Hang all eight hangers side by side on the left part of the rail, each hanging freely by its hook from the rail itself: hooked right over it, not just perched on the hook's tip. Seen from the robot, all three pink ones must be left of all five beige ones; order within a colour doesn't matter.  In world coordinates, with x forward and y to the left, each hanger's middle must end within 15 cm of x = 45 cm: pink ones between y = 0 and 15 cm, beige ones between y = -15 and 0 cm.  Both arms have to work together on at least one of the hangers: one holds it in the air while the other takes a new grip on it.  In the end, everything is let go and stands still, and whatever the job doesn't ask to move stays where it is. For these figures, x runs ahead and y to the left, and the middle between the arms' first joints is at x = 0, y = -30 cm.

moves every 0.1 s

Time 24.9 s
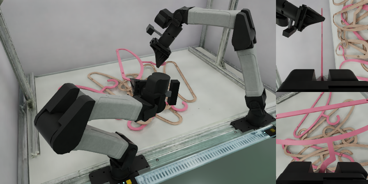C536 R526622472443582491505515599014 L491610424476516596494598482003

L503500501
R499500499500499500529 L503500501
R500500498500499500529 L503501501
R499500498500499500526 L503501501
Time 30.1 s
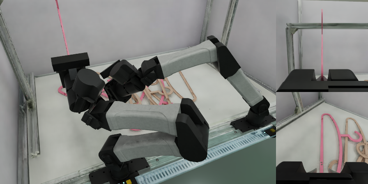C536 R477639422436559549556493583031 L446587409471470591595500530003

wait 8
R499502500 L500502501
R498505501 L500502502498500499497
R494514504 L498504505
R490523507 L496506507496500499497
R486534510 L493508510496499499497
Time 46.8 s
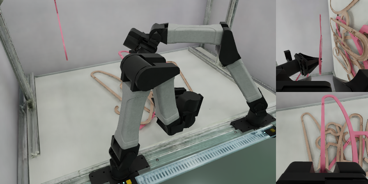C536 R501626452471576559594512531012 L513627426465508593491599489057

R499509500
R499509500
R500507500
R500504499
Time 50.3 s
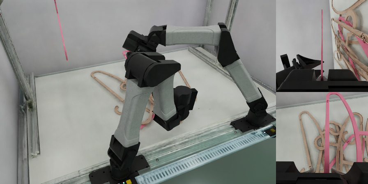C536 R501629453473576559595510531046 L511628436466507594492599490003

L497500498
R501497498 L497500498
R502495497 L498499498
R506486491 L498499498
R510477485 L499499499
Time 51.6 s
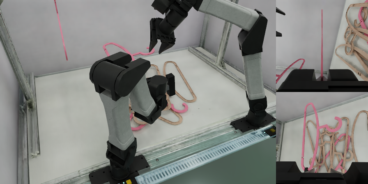C536 R521593452460578549592533524041 L487618436464504593521598504003

R547489531474507506500 L480478498509524475497
R545508540479510500500 L488484494507526479497
R545532546486512490496 L491489486506525482497
R545548548492513482500 L491491480506523483497
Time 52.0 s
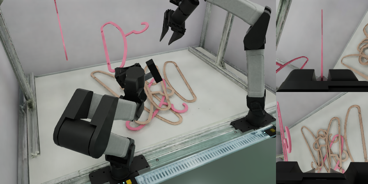C536 R532592469462583541591540504037 L476604433477491597544588518003

R538564541495509476494 L489490474510520481497
R530576538497507472500 L487490471513517479497
R516591527496501470500 L486494472514515474497
R505596520496497472500 L485496474515514469497
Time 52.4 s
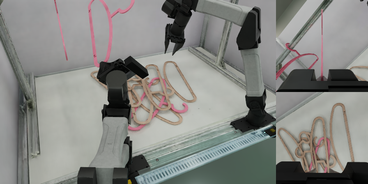C536 R538612477484592536598519497034 L465592420478471593562570536003

R495587509496493478500 L488499479514516463497
R489575502497490483500 L491502484513518458497
R488553497499490489500 L497501489512520455497
R491537496500492492500 L503495492513522454497
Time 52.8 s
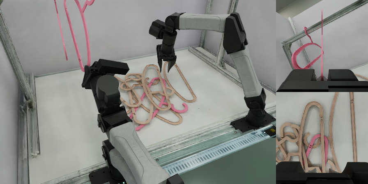C536 R534633476495595530600504504034 L455592412467467588582536545003

R498523500501495495500 L509491497512521460497
R503515504501498495500 L511491501509520467497
R507513505501499495500 L514496507504518477497
R508513504500499495500 L512500510501515484497
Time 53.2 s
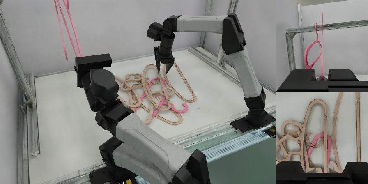C536 R532635476494595530600505506034 L454588411465468588592506538003

R508513504500499495500 L512501508500512491497
R508513504500499494500 L511500506500509495497
R508512503500500494500 L509498503501506497497
R507510502500500495500 L508497502501505499497
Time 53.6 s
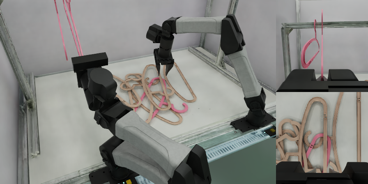C536 R533638476496595530600502508034 L456589412468471590594501534003

R506504502 L508496502501505499497
R504500501 L508496502501504499497
R503499500 L506496501501503500497
R502499500 L504497501
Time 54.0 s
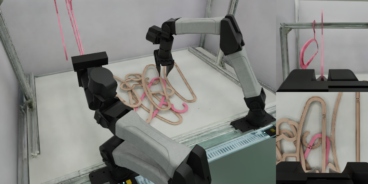C536 R534638477498595530600500508034 L457588412470471591595500532003

R502499499 L502499501
R502499499
R502499499
R502499499
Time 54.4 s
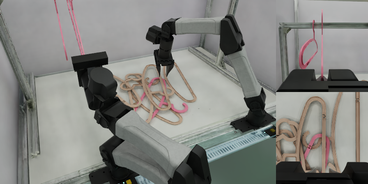C536 R534638477498595531600500508034 L457588412471471591595500531003

R502499499
hold
hold
hold
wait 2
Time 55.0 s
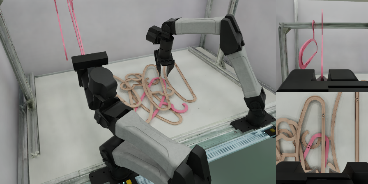C536 R534638476498595530600499508034 L457588412471471591595500531003

hold
R499502502 L499500500
R499506503 L497500501499500500497
R499515506 L493500502
R499523509 L489500504498499500497
R496528511 L487498505499498500497
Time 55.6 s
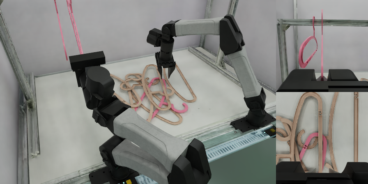C536 R537642477502596528600496507034 L456591414471474592595498530003

R491529514502499503500 L487495506
R488527513503499504500 L489493507501498503497
R486525511503498504500 L491492508502498504497
R487521509503499504500 L492493509502498503497
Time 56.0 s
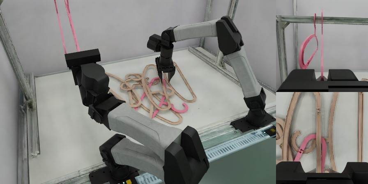C536 R537649478502596528600496507034 L453591417471475593596497529003

R487517509503499504500 L492495510501497503497
R488514509503499504500 L490496510501496503497
R490512508502499504500 L489497510501496503497
R491509507502499503500 L488499511500495503497
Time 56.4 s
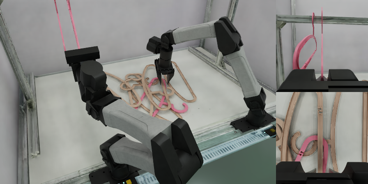C536 R536652479501596529600497508034 L452590422472475593596498528003

R491508507502499503500 L487499512500495502497
R491507506502500503500 L488498511500495502497
R491507506502500503500 L487497510500495502497
R492507505502500503500 L489497506501495503497
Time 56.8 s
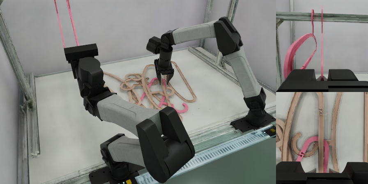C536 R535652480500595530600498508034 L450591426472475593596498528003

R494506504 L490497504501495503497
R496504503 L492497500501496503497
R497501502 L494496498501496502497
L495496497501496502497
